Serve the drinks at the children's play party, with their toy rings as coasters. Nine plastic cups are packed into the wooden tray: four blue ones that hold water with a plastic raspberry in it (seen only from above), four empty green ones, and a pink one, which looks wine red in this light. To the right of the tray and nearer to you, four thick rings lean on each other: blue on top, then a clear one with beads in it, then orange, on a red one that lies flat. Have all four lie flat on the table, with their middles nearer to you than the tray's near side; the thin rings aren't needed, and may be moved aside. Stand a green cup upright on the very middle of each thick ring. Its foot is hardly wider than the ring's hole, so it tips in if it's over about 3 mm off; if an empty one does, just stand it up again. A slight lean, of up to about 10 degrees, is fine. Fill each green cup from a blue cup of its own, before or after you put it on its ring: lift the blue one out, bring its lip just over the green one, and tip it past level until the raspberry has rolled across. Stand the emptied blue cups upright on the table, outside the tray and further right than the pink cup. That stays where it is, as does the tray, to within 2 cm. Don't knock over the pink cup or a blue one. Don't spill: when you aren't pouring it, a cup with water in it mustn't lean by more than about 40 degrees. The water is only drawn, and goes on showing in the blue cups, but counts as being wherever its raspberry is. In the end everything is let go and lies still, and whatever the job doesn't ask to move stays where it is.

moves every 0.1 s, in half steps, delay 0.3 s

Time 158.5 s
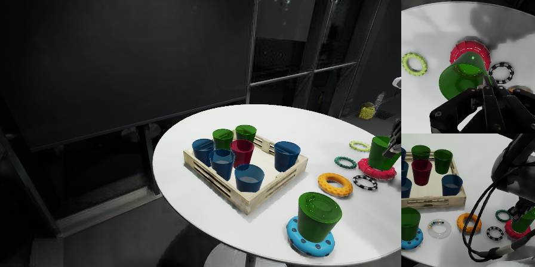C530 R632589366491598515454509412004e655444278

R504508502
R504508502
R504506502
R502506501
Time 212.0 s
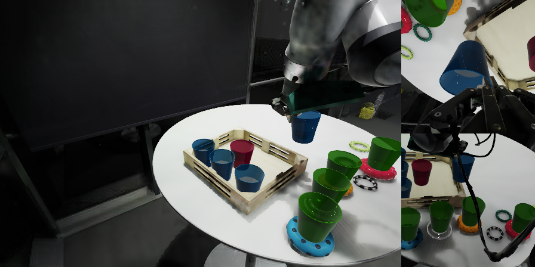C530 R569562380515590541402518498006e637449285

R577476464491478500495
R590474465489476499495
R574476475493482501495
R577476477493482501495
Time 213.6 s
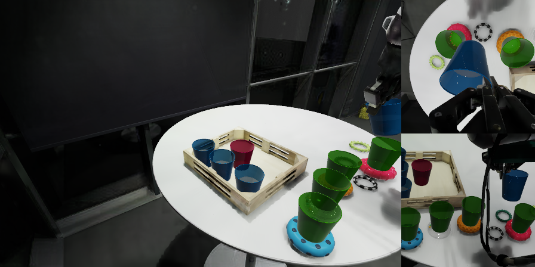C530 R613556367508598519411516457006e658441258

R577506468489482499495
R588514464486480498495
R568508473489484499495
R560524471491486500495
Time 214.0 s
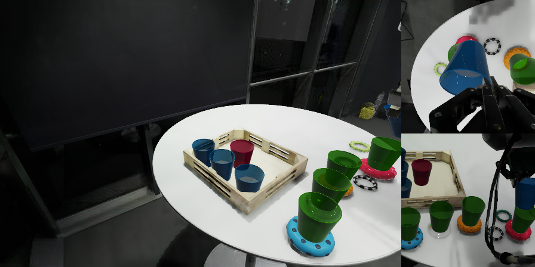C530 R624557363509599514416515448006e661441255

R553538468491484500495
R555554464489484499495
R544556472485488495495
R530556483481494489495
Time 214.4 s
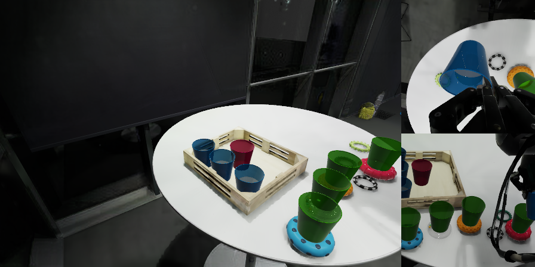C530 R634561359509599507421512440006e662441254

R513544500474496481495
R506534510466498473495
R500520522463498467495
R496512531460498463495
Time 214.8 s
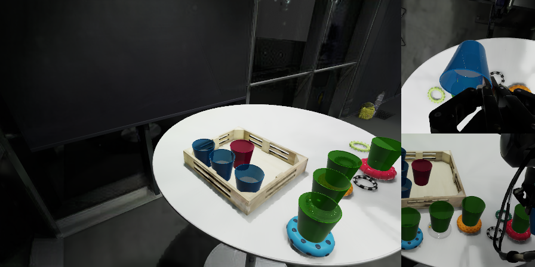C530 R639570353512599497424508435006e661442258

R496508536461500461495
R495506538461502461495
R497506539462504460495
R498506537462504460495
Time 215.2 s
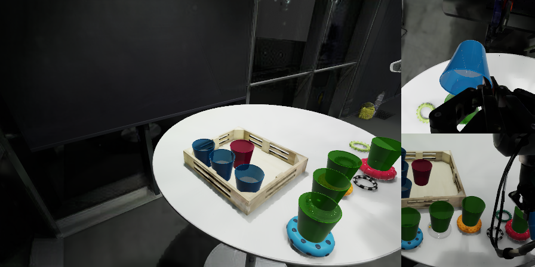C530 R639572353526594478427504432006e655443272

R500504538461502457495
R499502539461502457495
R496502540463502458495
R495502542463502458495
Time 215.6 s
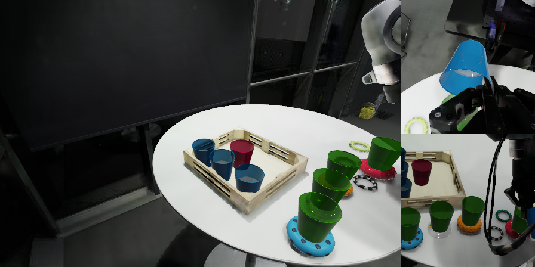C530 R637572354540581458428500431006e647449289

R498500541463500458495
R498498541463500458495
R498496541465498461495
R498494541471498464495
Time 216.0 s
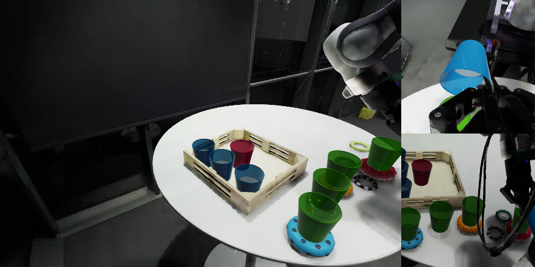C530 R636572355552563442428497431006e638460304

R499494539472498467495
R500492538473498467495
R500490538473496467495
R500492538475496468495
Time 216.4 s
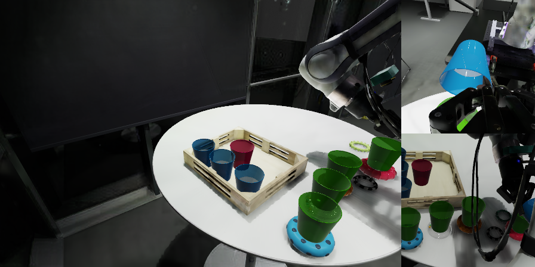C530 R635572357560543432427495432006e630474315

R498492537475496468495
R498494537478496467495
R500496533486496473495
R501496529494496480495
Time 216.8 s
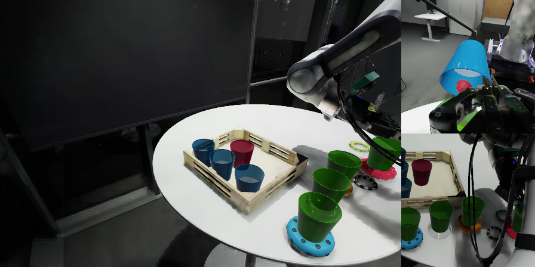C530 R634571359564524427427491432006e626487322

R503492526501496485495
R504486524503496488495
R508482521505496489495
R508484520505496489495
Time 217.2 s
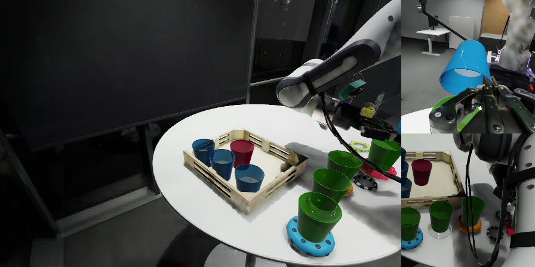C530 R633573360566514426427491433006e623497326

R507488514504498491495
R503496508503498495495
R503502504
R502504501
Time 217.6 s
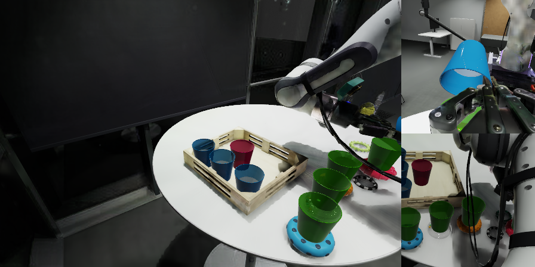C530 R634570362567513427427494432006e622499326

hold
hold
hold
hold
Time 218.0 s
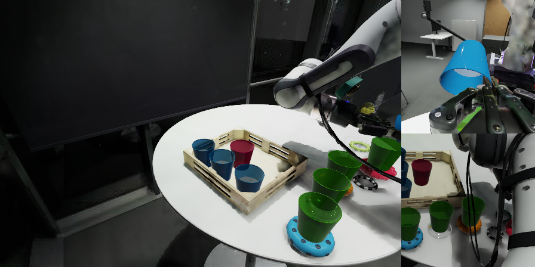C530 R634571363568512428427495431006e621500326

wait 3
R496488498506500505495
R493478501513500511495
R479472512524500518495
R465470521534500527495
R452474526542502533495
R444480524545502535495
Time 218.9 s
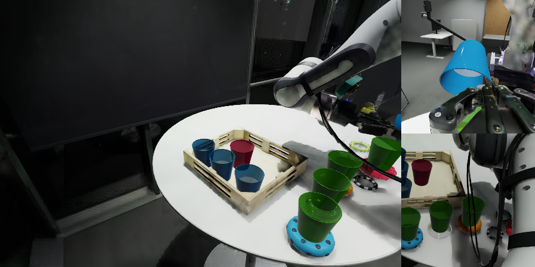C530 R633569365568516428428496431006e622498325

R441490525547504536495
R440498524546504533495
R440506524546504533495
R440510524545506535495
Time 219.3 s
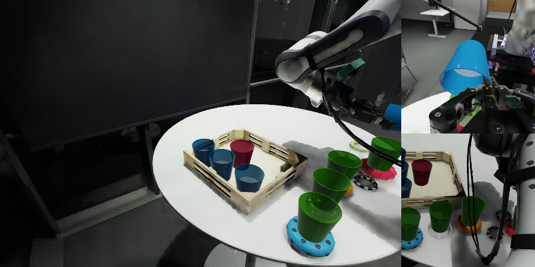C530 R627565372564541435429498429006e624488322

R440514524545506535495
R441512525544506537495
R441514525544506537495
R440514524544508537495
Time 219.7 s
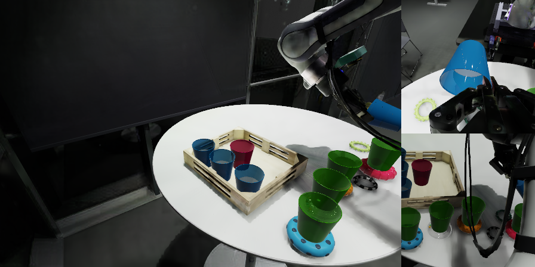C530 R618566380556564447430502429006e626479317

R438516523544508537495
R436516523544508537495
R435518524544508537495
R435518524544506539495
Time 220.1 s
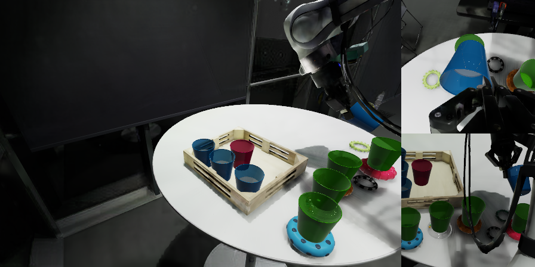C530 R610568388544582463429506429006e630470312

R435518524544506539495
R436518527542506538495
R436520527542508538495
R433520528541508540495
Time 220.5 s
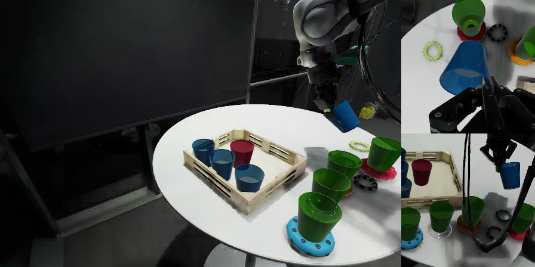C530 R601571396529594483429509431006e633464307

R433522530543508540495
R433522532543506540495
R433522532541506540495
R433522532541506540495
